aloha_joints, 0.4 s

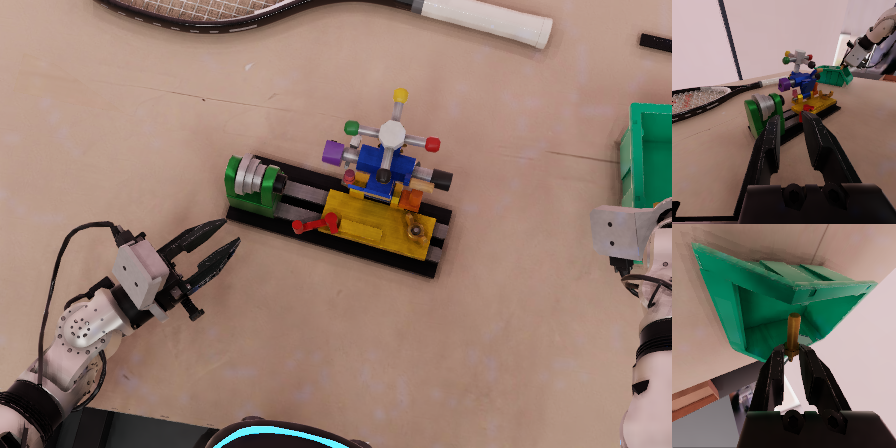R joints -82 -63 98 42 -6 4 30, 424 -333 89, 61 -30 -73, 79 37 50, 15. L joints 0 56 -25 0 -50 -31 -24, 281 145 93, 77 -64 3, -64 -77 1, 23. Camera 81 -19 936, 27 6 -96, 22 -98 0
[0.007, 0.974, -0.438, 0.004, -0.875, -0.535, -0.422, 0.28, -1.439, -1.092, 1.717, 0.727, -0.107, 0.069, 0.525, 0.18]

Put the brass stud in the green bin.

[0.007, 0.974, -0.438, 0.004, -0.875, -0.535, -0.422, 0.28, -1.444, -1.110, 1.767, 0.770, -0.216, -0.033, 0.414, 0.00]
